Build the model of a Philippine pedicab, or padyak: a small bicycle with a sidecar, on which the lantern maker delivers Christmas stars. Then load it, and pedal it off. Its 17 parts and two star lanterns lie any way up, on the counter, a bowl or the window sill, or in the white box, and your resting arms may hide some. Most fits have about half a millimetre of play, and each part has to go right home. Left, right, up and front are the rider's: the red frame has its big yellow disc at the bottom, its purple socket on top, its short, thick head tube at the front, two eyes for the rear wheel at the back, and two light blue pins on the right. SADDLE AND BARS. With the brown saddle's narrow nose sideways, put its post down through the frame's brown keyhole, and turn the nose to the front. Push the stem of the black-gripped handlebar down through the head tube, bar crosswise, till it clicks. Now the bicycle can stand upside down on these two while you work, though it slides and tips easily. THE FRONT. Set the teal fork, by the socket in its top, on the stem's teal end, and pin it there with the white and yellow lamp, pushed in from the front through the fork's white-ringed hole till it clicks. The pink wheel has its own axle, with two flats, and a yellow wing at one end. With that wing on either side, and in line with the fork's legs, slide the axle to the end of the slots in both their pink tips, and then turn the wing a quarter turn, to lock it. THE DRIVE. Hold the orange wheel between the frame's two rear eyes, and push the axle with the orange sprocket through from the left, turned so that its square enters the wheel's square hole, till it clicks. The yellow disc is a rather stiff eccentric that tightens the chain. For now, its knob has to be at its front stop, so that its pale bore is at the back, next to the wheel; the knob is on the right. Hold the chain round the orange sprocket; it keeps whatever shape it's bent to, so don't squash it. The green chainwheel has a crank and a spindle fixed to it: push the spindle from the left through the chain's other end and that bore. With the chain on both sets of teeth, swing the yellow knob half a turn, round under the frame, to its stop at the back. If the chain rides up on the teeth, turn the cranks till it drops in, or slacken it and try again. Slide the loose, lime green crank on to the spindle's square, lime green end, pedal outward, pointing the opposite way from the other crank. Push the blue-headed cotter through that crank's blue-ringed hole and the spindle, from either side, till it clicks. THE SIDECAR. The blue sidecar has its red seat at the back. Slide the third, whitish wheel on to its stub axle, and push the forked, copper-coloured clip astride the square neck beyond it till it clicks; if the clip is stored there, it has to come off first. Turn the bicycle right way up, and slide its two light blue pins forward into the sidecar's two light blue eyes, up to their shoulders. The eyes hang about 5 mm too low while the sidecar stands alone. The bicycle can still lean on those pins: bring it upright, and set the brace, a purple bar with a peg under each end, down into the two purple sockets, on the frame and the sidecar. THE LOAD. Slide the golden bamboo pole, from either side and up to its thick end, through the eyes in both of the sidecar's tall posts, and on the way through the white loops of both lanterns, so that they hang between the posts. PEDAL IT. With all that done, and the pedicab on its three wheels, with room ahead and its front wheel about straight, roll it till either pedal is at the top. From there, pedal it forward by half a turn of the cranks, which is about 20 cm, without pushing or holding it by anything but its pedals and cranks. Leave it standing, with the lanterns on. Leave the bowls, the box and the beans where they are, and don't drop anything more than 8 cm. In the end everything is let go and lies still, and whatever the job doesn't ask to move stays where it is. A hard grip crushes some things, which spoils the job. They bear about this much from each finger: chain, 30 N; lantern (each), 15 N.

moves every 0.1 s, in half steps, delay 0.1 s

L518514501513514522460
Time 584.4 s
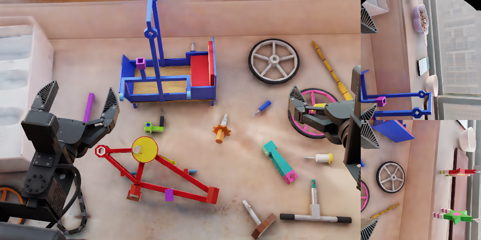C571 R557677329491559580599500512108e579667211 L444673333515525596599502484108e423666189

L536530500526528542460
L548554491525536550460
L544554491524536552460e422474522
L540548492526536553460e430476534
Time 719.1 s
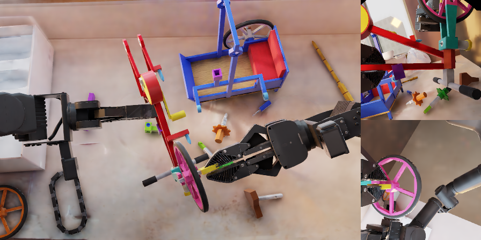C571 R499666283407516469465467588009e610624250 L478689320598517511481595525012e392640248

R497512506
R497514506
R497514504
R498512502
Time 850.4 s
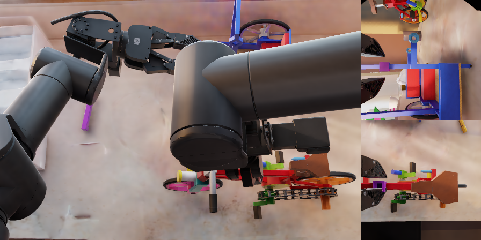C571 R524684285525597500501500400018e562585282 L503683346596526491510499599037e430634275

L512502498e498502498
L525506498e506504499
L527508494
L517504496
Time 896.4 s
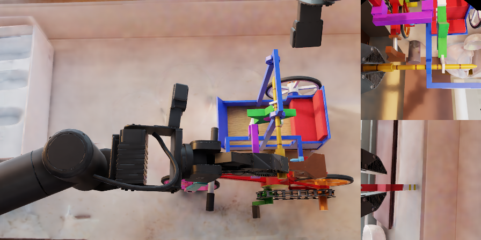C571 R539662386498574567400500497032e573572277 L534663283596526498526404500014e394637253

R498496502
R498496502
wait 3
R499508508
R498516516
R494522513
R495516505
R497512504
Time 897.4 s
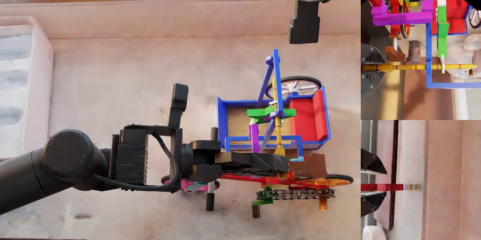C571 R538664389498574567400500497032e572574278 L534663283596526498526404500014e394637253

R499512506
R499516508
R499516508
R499518508e499526506
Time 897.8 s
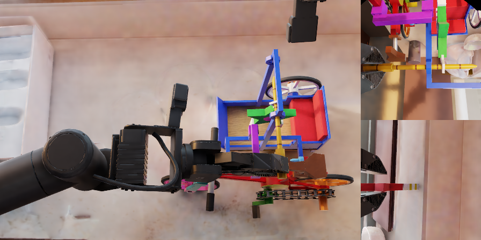C571 R538666391498574567400500497032e570576279 L534663283596526498526404500014e394637253

R499514504e505522505
R498508500498500502495
R500502500498500500495
R500502500500500500492
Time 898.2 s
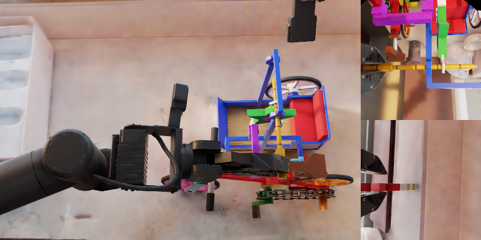C571 R538667392498575567400500497031e570579280 L534663283596526498526404500014e394637253

R496504497500500500492
R496504497500500500492
R500502500500500500492
R500502500500500500494
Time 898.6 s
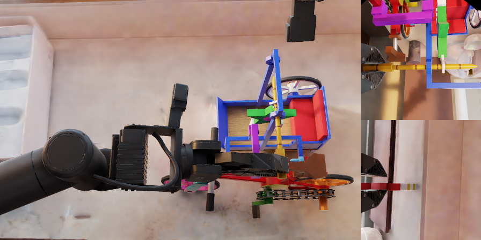C571 R538667391498574567400500497021e570579280 L534663283596526498526404500014e394637253

hold
hold
hold
hold
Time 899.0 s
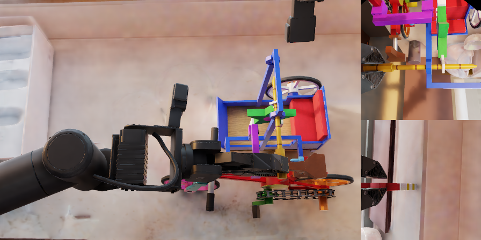C571 R538668391498575567400500497017e570579280 L534663283596526498526404500014e394637253

hold
R500500500500500500495
R500500500500500500495
R500500500500500500493
R500500500500500500495
hold
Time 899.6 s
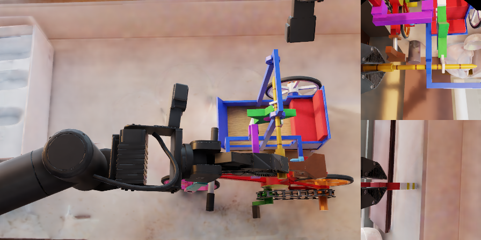C571 R538668391498575567400500497014e570579280 L534663283596526498526404500014e394637253

hold
R500500500500500500506
hold
hold
hold
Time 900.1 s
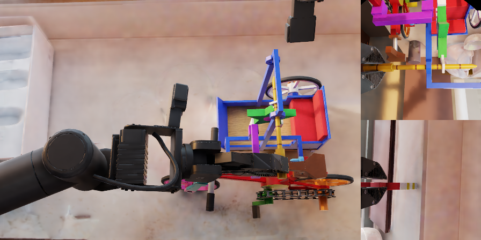C571 R538668391498575567400500497014e571578279 L534663283596526498526404500014e394637253

R503460494500496500500
R507420491500492500500
R538398465504468503500
R561404434504444503500
R587438404502436498500
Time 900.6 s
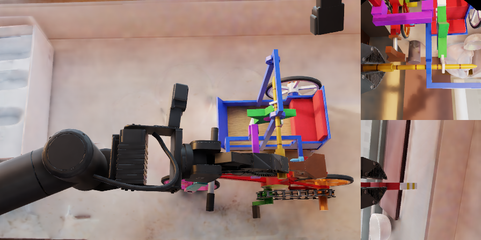C571 R541654385484574565403499477014e579570274 L534663283596526498526404500014e394637253

R581458393504432499500
R569498381500430500500
R557520379500430500500
R539554380498432498500
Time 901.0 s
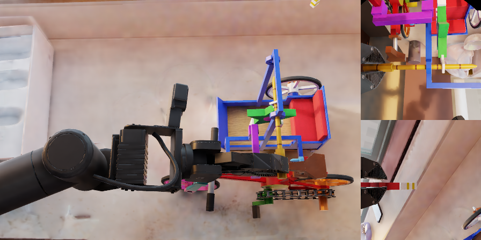C571 R555649362454574549428501430014e600564258 L534663283596526498526404500014e394637253

R522572384496432497500e534528479
R497590390494434497500e511534508
R487604399495438495500
R464602416494446497500
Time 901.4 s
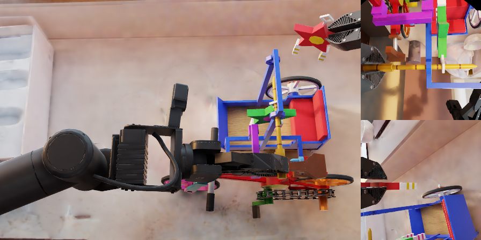C571 R557663339437575520472502404014e607570255 L534663283596526498526404500014e394637253

R450596430492452497500
R439556460496472497500
R437522488498492500500
R436500498
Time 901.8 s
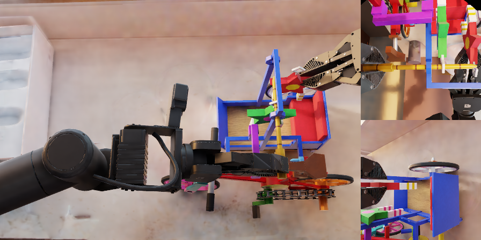C571 R545678328436577500499499400014e602577263 L534663283596526498526404500014e394637253

R436500498
R462500498
R486498498
hold
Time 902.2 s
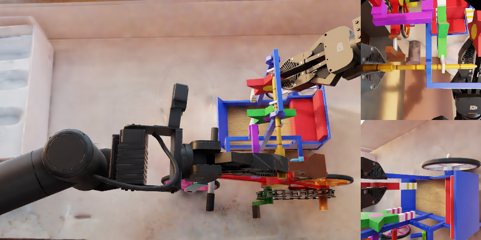C571 R537678327436577499500499400014e599576265 L534663283596526498526404500014e394637254

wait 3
R500496502 L501500504
R500494502 L501500506
R500494500 L502500512
L502498514
L501498518
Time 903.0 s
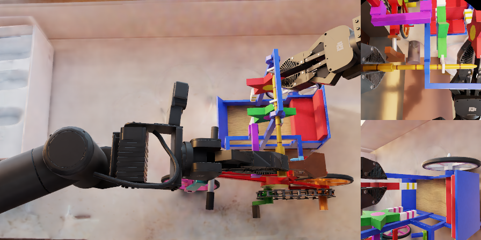C571 R537677328436577500500499400014e599575265 L534663284596526498526404500014e395637254

L501498518
L502498512
L500498512
L502498514
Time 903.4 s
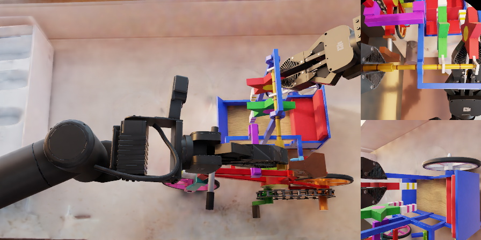C571 R537677327436577500499499400014e599575265 L534663287596526498526404500014e396637255

L501498518
L502498514
L501500506
hold
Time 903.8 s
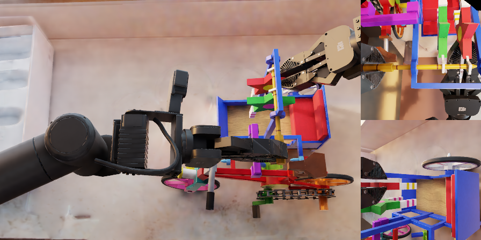C571 R537677327436577500499499400014e599575265 L534663289596526498526404500014e396636256

hold
hold
hold
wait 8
R498500500500500500514
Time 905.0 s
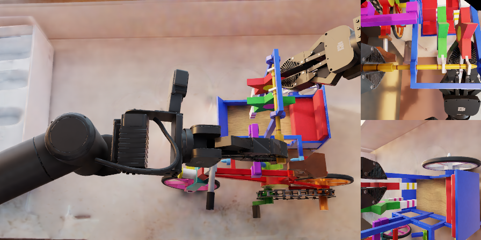C571 R537677327436577499499499400014e599575265 L534663289596526499526404500014e397636256

R500500500500500500509
R500502500500500500506
hold
hold
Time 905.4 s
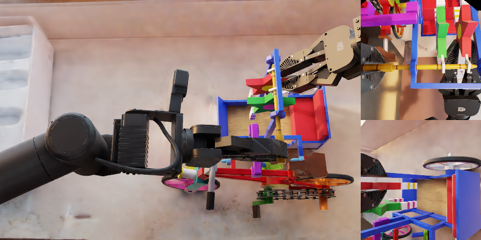C571 R537677327436577499500499400022e600575264 L534663289596526498526404500014e397636256

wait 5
R520476501
R538454502
R530464505
R526470502 L499498504
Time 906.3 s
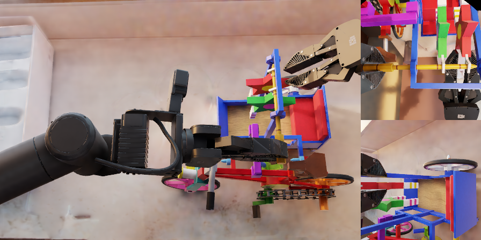C571 R542672328436576500500499400022e602573262 L534663289596526498526404500014e397636257

R529468496 L501498506
R530468501 L501500508
R518478501 L501500504
R510492500 L500498510
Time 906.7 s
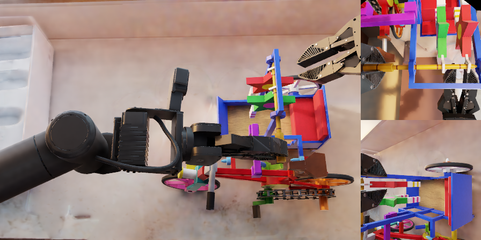C571 R546666327436576499500499400022e604571259 L534663290596526498526404500014e397636257

R504498499 L500498516
L499498520
L501498520
L502498516
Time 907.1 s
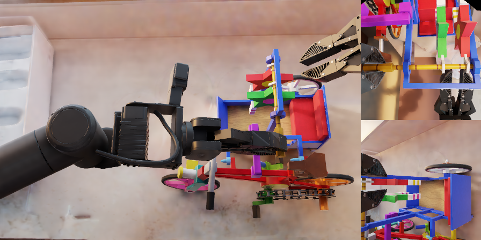C571 R546666328436577500500499400022e604571259 L534663293596526498526404500014e398636258

L500500516
L500498516
L499498518
L500498516
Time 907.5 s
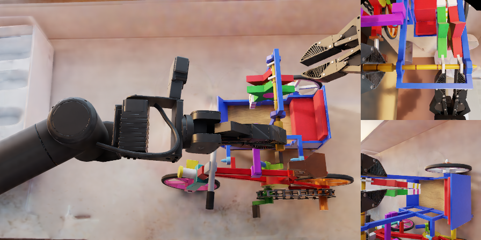C571 R547666327436577500500499400022e604571259 L534663296596526498526404500014e399635260

L500498510
L501498504
hold
hold
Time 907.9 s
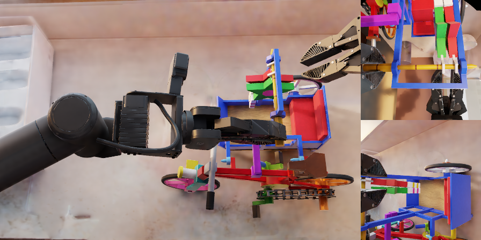C571 R547666327436577499500499400022e604571259 L534663297596527498527404500014e400635260

hold
L499500504
L499500504
L500500502502500500514
L500498502502500500512
L500498500500500500510
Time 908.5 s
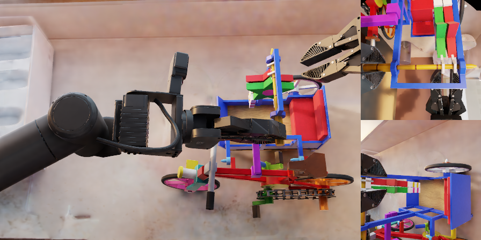C571 R547666327436577499500499400022e604571259 L534663298596526499526404500018e400635260

hold
hold
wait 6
R531510458491512503509 L467492501
R562520414481526507509 L435484502
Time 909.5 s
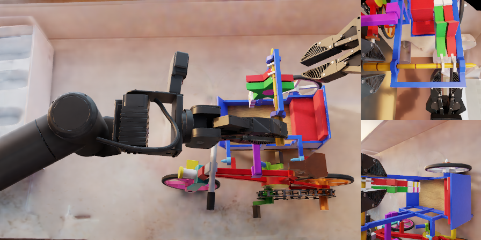C571 R548666326435576499498498400023e606571256 L533662297596526498526404500025e398634259

R571524393476534509507 L417474489502496498481
R561520392476534509500 L416466469502496498481
R545518392474536508500 L412480440500498498487
R534518394474540508500 L410490426
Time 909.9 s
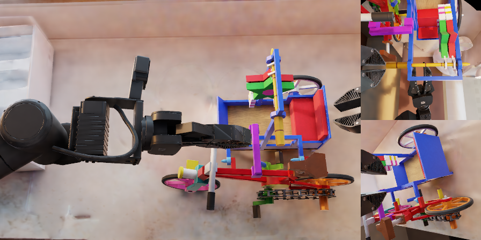C571 R561672304432573501475479405031e618571238 L517657293597525500525403499006e386628250

R514518397477542507500e520478412 L413520418
R503520399475546504500e498450437 L415538422e448460415
R488532395472552498500 L424562426
R470546392470560495500 L434574431496502501500
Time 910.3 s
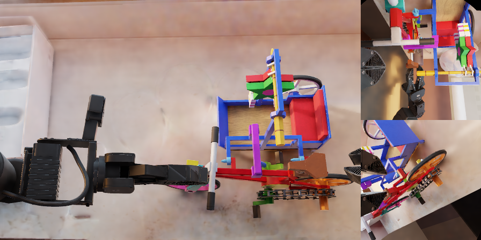C571 R563677282431572511447461425031e623568222 L499662278597525501525403498003e374620235

R442554406474560496500 L487556455494502501500
R428562426477560494500 L535534483
R414564451482554499500 L535512495
R410568466484550500500 L511504496
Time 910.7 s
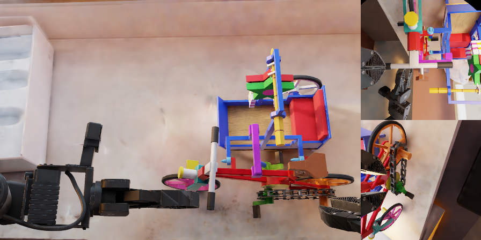C571 R550692266445579529417455467031e624574217 L499671270597525499525403500003e373620230

R407574488486548500500
R401576499490546500500
R419568514495532503500
R438560519497518506500
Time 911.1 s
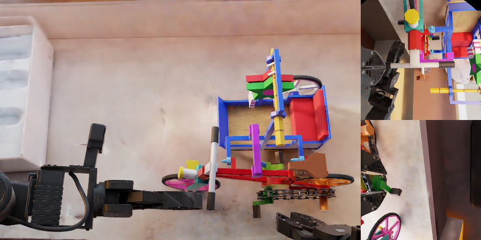C571 R535706265457582538411455495031e629601214 L499671270597525499525403500003e373621231

R477536519498508500500
R493508509
R505500507
R505500505
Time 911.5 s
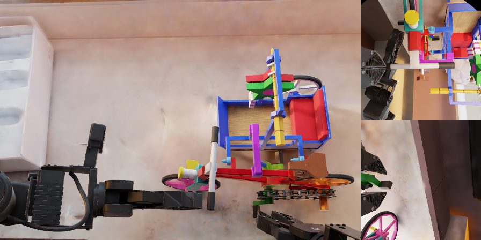C571 R529711267458582539411454500031e626617210 L499671270597525499525403500003e373621231

R505502505
R505502505
R504500503
hold
hold
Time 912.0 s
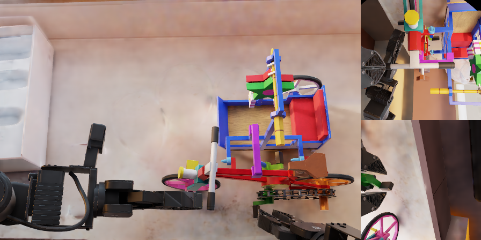C571 R530711268458582539411454500031e626618210 L499671270597525499525403500003e373621231

hold
R493512505
R488526512
R490518511
R491516507
R491520507
